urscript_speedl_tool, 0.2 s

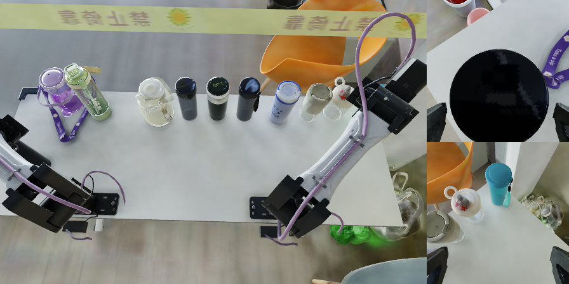R 429 598 382, 49 72 50, 71 0 -71, 88. L -596 712 320, -38 89 26, 57 0 82, 89. Camera 926, 0 91 42, 100 0 0

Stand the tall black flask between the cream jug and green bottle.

speedl(in_tool([0.000, 0.000, 0.000, 0.00, 0.00, 0.00]), a=5) # right
rq_move(0) # right
speedl(in_tool([-0.005, -0.004, 0.078, -0.01, -0.03, 0.00]), a=5) # left
rq_move(0) # left
